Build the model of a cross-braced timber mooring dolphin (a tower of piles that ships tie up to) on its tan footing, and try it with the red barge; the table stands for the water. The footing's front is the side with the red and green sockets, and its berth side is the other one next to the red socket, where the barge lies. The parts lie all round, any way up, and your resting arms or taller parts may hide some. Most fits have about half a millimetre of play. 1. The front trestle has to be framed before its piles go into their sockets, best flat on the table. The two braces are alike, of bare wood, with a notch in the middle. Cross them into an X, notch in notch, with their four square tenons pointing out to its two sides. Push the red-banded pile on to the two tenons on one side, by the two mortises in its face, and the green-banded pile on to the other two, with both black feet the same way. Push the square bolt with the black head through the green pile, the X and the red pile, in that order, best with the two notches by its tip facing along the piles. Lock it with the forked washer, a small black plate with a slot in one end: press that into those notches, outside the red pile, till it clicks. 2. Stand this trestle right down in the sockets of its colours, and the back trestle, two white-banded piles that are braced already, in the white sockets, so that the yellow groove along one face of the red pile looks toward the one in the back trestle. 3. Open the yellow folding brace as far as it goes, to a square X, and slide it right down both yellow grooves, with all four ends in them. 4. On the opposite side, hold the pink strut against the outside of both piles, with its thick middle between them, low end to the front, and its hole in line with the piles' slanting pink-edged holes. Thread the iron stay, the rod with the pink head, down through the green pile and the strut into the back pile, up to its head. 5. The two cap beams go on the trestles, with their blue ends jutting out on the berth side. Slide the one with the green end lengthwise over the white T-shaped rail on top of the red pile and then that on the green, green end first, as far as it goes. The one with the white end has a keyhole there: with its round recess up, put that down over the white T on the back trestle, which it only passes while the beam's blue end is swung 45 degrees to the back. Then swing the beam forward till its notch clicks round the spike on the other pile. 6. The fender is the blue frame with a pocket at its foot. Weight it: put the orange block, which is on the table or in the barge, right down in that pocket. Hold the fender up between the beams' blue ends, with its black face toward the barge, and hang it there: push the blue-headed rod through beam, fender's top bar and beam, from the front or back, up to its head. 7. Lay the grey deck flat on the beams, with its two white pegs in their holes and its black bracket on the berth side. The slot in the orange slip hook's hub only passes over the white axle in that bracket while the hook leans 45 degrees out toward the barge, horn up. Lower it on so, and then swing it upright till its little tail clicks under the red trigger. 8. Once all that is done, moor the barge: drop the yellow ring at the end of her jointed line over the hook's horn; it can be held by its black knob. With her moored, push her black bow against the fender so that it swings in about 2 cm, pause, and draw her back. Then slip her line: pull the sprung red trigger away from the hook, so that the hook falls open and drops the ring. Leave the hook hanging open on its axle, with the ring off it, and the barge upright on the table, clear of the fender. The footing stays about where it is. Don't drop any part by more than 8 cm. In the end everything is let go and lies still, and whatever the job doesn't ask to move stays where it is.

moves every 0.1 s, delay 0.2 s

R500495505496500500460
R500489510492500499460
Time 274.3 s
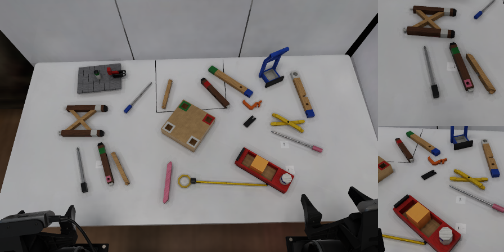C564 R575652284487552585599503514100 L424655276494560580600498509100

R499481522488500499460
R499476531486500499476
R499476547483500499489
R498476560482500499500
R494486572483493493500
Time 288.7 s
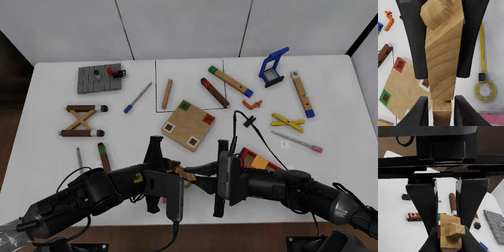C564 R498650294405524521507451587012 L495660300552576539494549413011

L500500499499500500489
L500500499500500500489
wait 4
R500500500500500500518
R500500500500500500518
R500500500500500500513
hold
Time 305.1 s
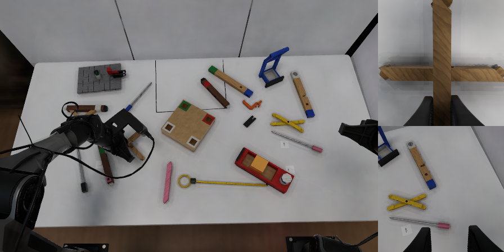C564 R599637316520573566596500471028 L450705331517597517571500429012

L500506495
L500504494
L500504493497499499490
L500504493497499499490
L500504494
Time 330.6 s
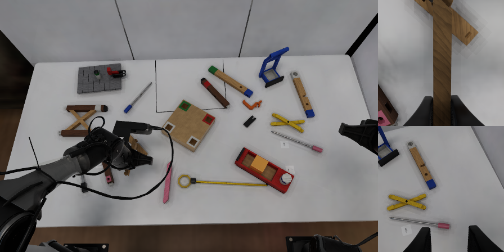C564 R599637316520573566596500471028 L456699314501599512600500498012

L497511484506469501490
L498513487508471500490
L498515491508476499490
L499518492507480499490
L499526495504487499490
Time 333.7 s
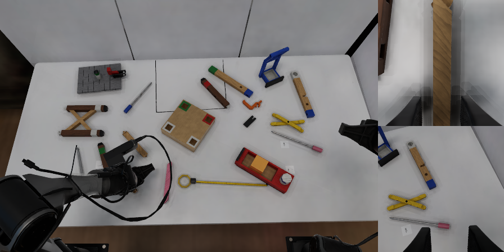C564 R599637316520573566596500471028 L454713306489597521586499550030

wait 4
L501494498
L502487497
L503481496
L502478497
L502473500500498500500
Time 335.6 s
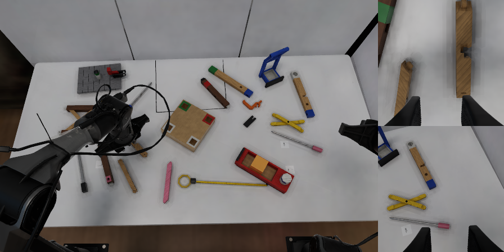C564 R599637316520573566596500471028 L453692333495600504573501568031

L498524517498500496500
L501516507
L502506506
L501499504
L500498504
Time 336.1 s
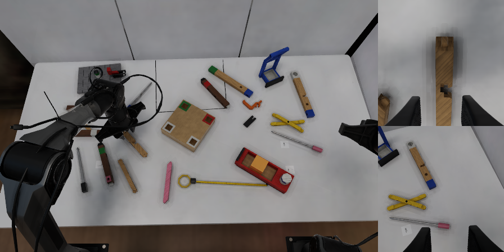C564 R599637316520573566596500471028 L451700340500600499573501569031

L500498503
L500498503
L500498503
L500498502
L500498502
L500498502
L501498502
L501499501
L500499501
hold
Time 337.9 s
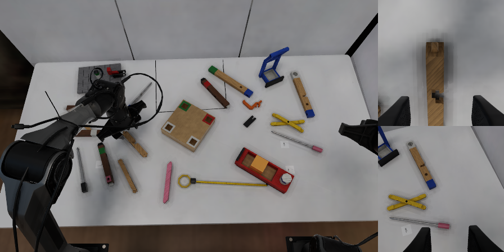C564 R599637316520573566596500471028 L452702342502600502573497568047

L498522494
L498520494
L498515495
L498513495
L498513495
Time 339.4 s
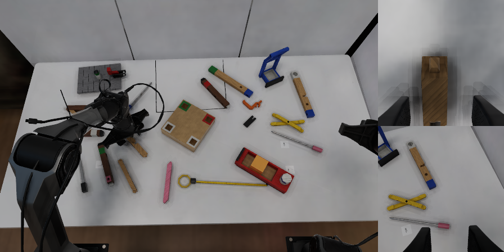C564 R599637316520573566596500471028 L452713341502600501572498569047

hold
hold
hold
L500500500500500500460
L500500500500500500460
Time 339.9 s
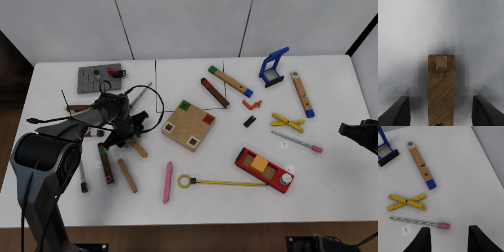C564 R599637316520573566596500471028 L451714341502600500572499569047

L500500500500500500468
L500500500500500500483
L500500500500500500483
L500500500500500500483
hold
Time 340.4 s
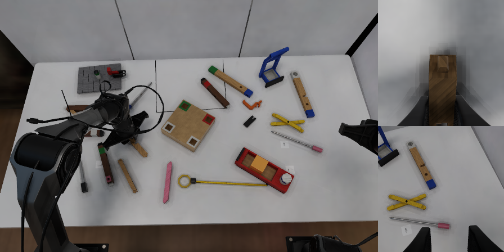C564 R599637316520573566596500471028 L451714341502600500572499569018

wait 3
R489503503504496501506 L500492500
R478506506508493502506 L500485500
R463512513512488505500 L501479500
R453512517515486508500 L501474501
R440512521516483512500 L504468501502502499490
R431512522517482515500 L508464501504504498490
R424510517516480518500 L516457499506507496490
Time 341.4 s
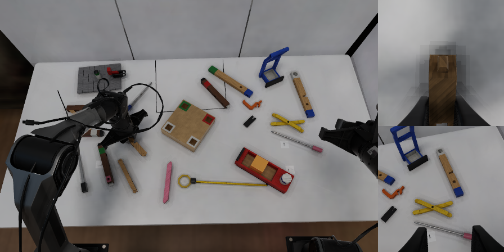C564 R584642321502564577599511488033 L451709340501600500572499569018

R421509512514479520500 L523452497507510494490
R418507503511478521500 L534446494511514491490
R417507495509478523500 L541443493515518489490
R418508486505478524500 L550441491519522487490
R420508480502478524500 L556443488521525485490
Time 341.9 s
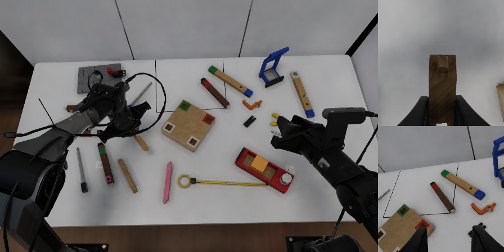C564 R550645324462543582590537523033 L460691339510599512580485559018

R428507477499480522500 L561444488524526484490
R436506477497482520500 L563445487525526484490
R447506481496485515500 L561445486526525484490
R455507486496488512500 L559445485527523484490
R473505492498493507500 L552448486526520485490
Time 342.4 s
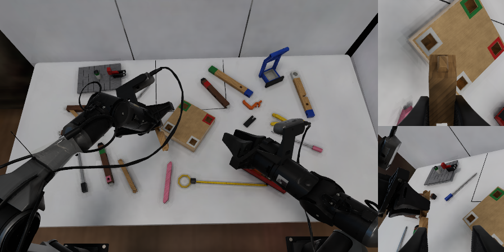C564 R521649316430529565566561543033 L483670335537587533587456520018

R487502496500497503500 L546450487524517486490
R496501498 L537456490520514489490
L531460492517511490490
L520472495511507493490
L511481497507504496490
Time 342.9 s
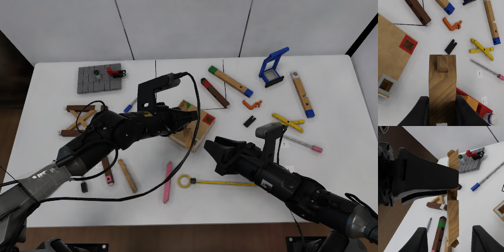C564 R514650314425526561560565546033 L501653330558568545580442485018

R500502500 L505487499504502497490
R500502500 L504489499503501498490
R500502500 L503489499503501498490
L503490499503501498490
L502491500503501498490
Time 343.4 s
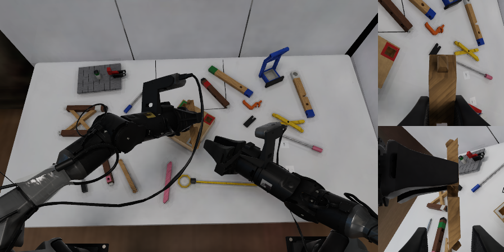C564 R514650314425526561560565547033 L503651330561565546578440481018

L502494500
L502496500
hold
hold
hold
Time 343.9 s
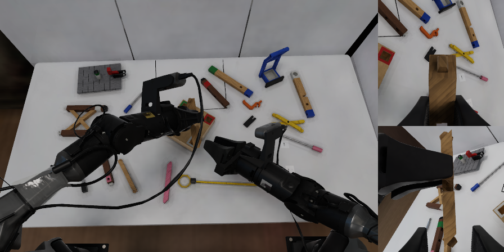C564 R514650314425526561560565547033 L504649330562563547577440479018

R495502507
R490504513501501500500
R490502513
R489497513
R489495513502500502500
R488495513
R490495511
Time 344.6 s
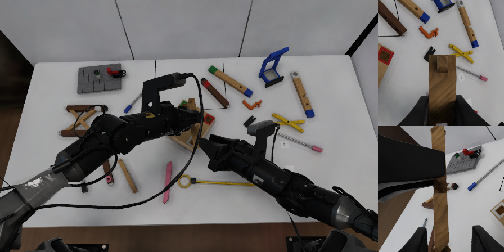C564 R510654317425527561561565546033 L504649330562563547577440479018

R492494509
R493494509
R492495508
R492495508
R493495508
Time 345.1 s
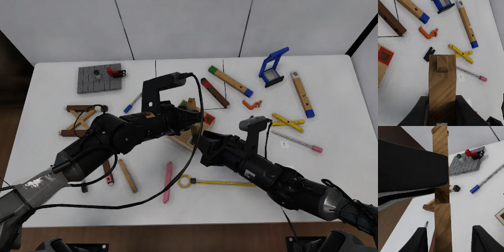C564 R507655320425527560561565546033 L504649330562563547577440479018

R495494506
R497493505
R498493504
R498493503
R498493503
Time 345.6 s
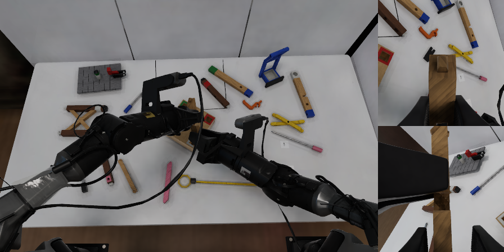C564 R505655321425527560561564546033 L504649330562563547577440479018

R499493503
R499495502
R500497501
hold
hold
R500499500501500500467
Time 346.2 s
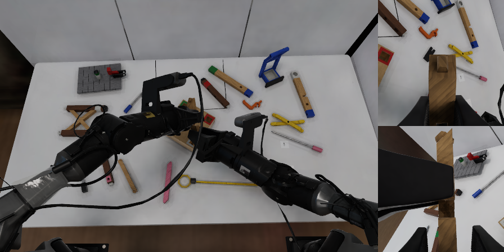C564 R505654322425526561560565547033 L504649330562563547577440479018

R500499500501500500467
R500500500501500500482
R500500500500500500490
R500500500500500500490
R500501500500500500490
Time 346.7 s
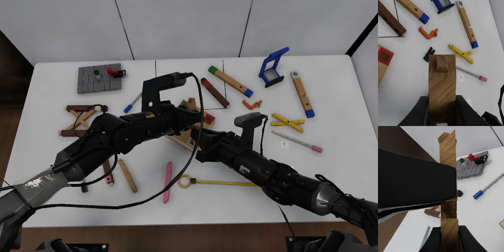C564 R504653322425525561560564548011 L504649330562563547577440478018

hold
hold
hold
hold
L499501500499499500517
L500501500499500500517
L500501500499500500513
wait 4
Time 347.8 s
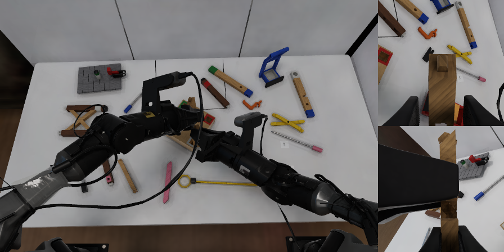C564 R504653322425525561560564548011 L504648330563562547576439479033

hold
hold
L491493496
L483486491500499501500
L470478484501499502500
L461475480502498503500
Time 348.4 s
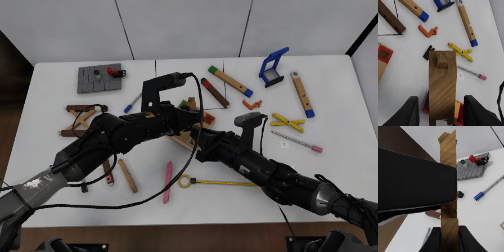C564 R504653322425525561560564548011 L503647328563563546577439479033

R495511499498498494490 L444480482504496506500
R490520498496496489490 L432487484505494509500
R479527502495493482490 L422496489506491513500
R469527505496491479490 L418501492506488516500
R457529509497488474490 L415506494506486518500
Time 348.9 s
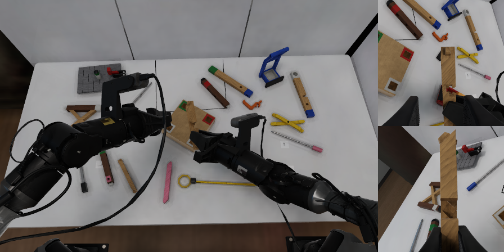C564 R502660322427536558565561545011 L481636322556563554581445480033

R450533511497486471490 L414509496505484519500
R445537512497485468490 L414512494504483521500
R444540512498485467490 L415512493502482521500
R446544511500486468490 L415512489500481521500
R449547510501487469490 L416511487498480521500
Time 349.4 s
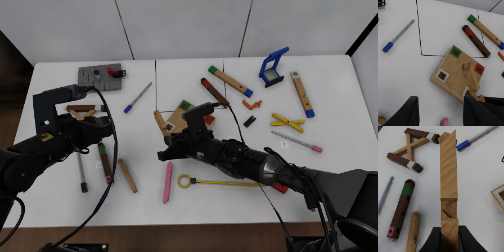C564 R481676326438567541575535555011 L446636319525568569595468498033

R455550509501489473490 L425509484497481520500
R460551508502489477490 L432507483496482518500
R467548508503492483490 L443505484495484514500
R472543508504494488490 L452503485494486511500
R483536507504497494490 L470503490496492507500
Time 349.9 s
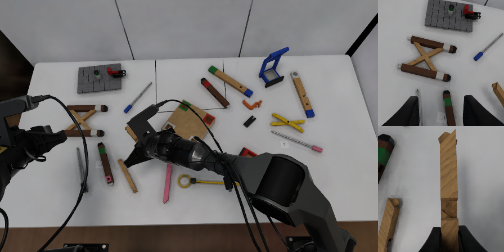C564 R462700329461586533574508567011 L415638314488572568597492525033

R491530506503498498490 L485501495498496504500
R495515505 L494501498
R494501505502500502490 L497501499
R495494505502500502490 L497501500
R496494504 L497501500
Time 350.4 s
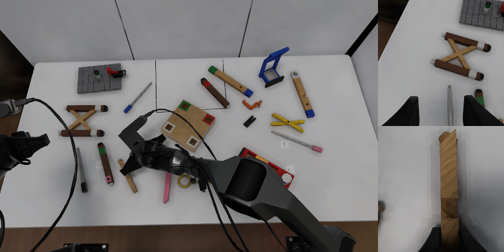C564 R459713330466588533572502569012 L409638311480573565595498531033

R497494504 L498501500
R497494504
R497494504
R498495503
R498497502
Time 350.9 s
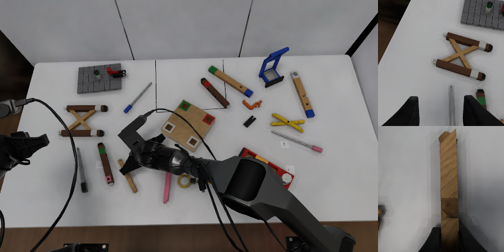C564 R458712330466588533572502569012 L408638311479573565595499531033

R499498501
R499498501
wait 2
R500501501
R499503501
R499504501
R500506500501499500490
R502508499
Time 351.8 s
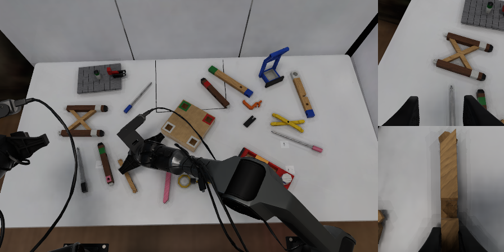C564 R457712331465587534572502570012 L408638311479573565595499532033

R504511498499500498490
R506511497498500497490
R507512496498500497490
R508513495498501496490
R507512495498501497490
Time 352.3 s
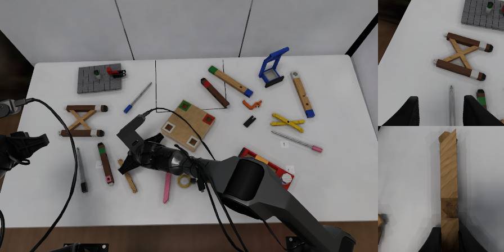C564 R457713331464586535571502570012 L408638311479573565595499532033

R509514495497501496490
R510517495497500495490
R510516495497500495490
R511519494497500495490
R512521493497500494490
R512521492496500494490
R512521492496500494490
R500500500500500500490
hold
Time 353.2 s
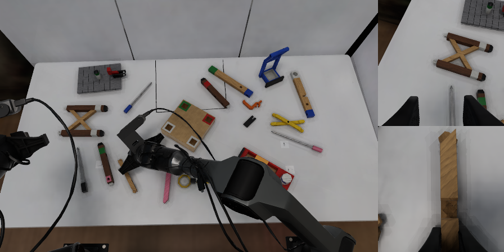C564 R457713331464586535571502570012 L408638311479573565595499532033

R501502499
R501502500
R501502500500500499520 L500500500500500500508
R501502499500500499520 L500500500500500500508
R501502499500500499515
R502502500
R502502500
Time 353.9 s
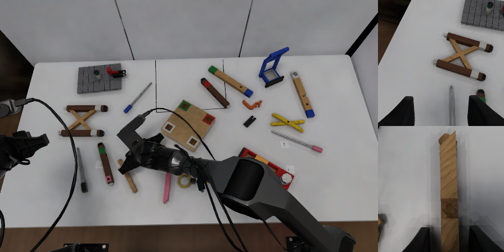C564 R457713331464586535571501570030 L408638311479573565595499532041

R501502500
hold
hold
hold
R503493497 L508508497498501497500
R506486494 L515517495496501493500
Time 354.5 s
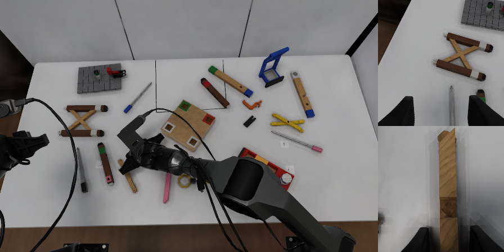C564 R457714331464587535571501570030 L408638311479573565595499532041

R508481491 L525528496491501488500
R509477489 L531533497487501484500
R513473487499500500500 L541540499481500480500
R518469484 L548545501476499477500
R530462486498501498500 L554551502470497478500
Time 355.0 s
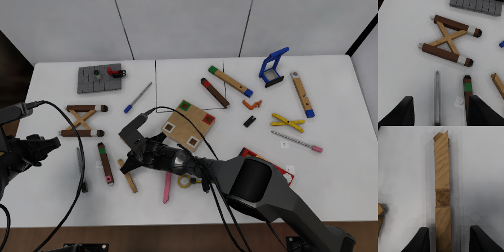C564 R460707329465587535572501569030 L416647311491582557594489532041

R539457488498502498500 L556552501467496480500
R551454493498504498500 L555552500466495485500
R560453498498506498500 L554552498466495489500
R568456504499508499500 L549552495468495493500
R572459506499509499500 L544553492470496496500
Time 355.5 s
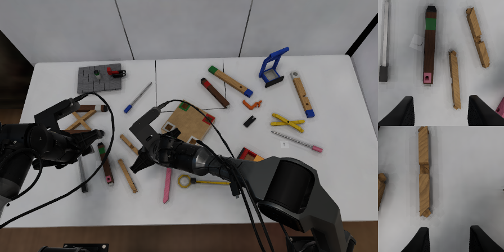C564 R476688326468588536575500567030 L437672313512598515588482544041

R574463506499510499500 L535550489474497499500
R575466506499511499500 L529546489478498500500
R576469504499512500500 L520539490486499500500
R577471503499513501500 L514534492493500499500
R578474500499513501500 L509521495497500499500
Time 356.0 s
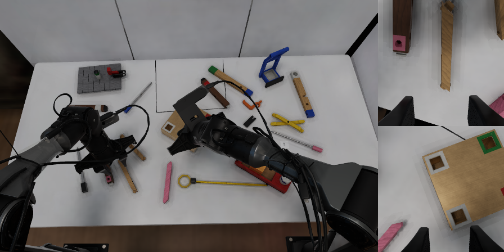C564 R506671331475587541584499554030 L450694309514597480586499551041

R578476498500514501500 L506510495
R578478494500515501500 L504502495
R578479492501516502500 L504500495
R578479488502517502500 L503500495
R577480484502518502500 L503500495
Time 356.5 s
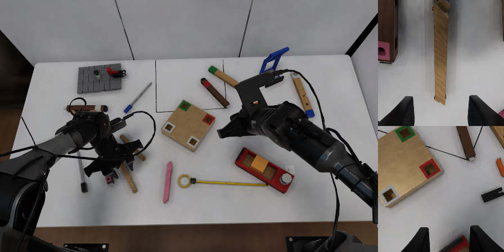C564 R540659333483586548594500534030 L452699309514597479586499551041

R575480480503519502500 L502500496
R574481477504520502500 L502500497
R571480473506521501500 L501500497
R569480470507522500500 L500500498
R561479471508522499500 L499500498
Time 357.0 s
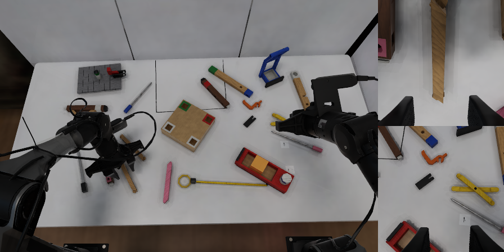C564 R574648327497582557600501504030 L453700309515597479586498551041

R553479474508520499500
R542481479507517499500
R534483484507514499500
R519489491505508500500
R507493497503503500500
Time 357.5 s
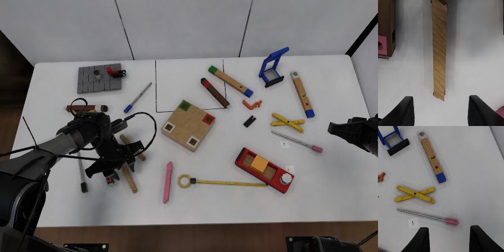C564 R597639317518575564596499474030 L453700308515596478586499551041

R499496500
R498497501
R498497501
R498497501
R498497501
R498498501
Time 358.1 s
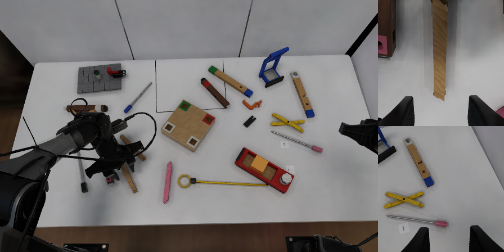C564 R600638316520574564596500471030 L453700308515596478586499551041

hold
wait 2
L501510498
L502520495
L502518497
L503518500
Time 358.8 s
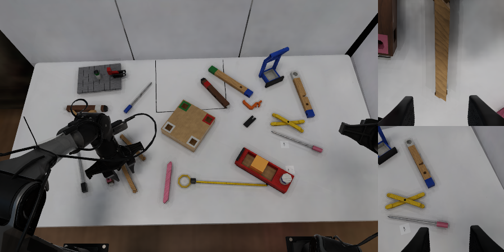C564 R599638316520573565596500471030 L452702306514596475586500551041

L504517501
L505517500
L505515501
L504510502
L503508502
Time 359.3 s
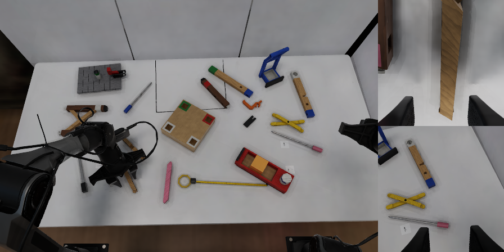C564 R599637317520573565596500471030 L453709305514596476586500552041

L503508502
L504509501
L504509501
L504509501
L503507502
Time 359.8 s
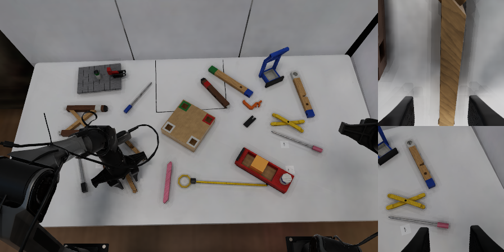C564 R599637317520573565596500471030 L453712304514596476586500552041

L503504503
L503502503
L502501503
L502501503
L502501503
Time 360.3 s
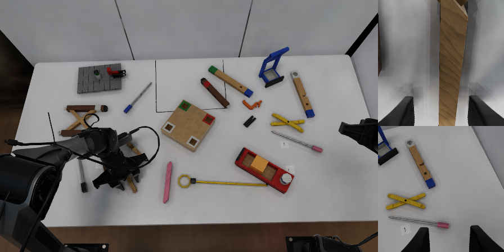C564 R599637317520573565596500471030 L454714304514596476586500552041

L502501502
hold
hold
hold
L500500500500501501460
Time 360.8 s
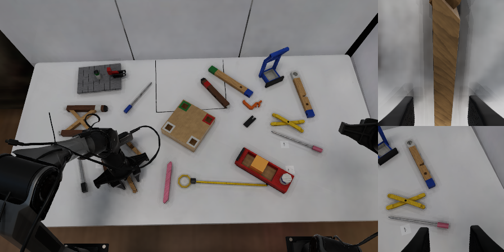C564 R599637317520573565596500471030 L454714305515596478586499551041

L500500500500501501460
L500500500500500500474
L499500501500500500489
L499500501500500500489
L499500501500500500489
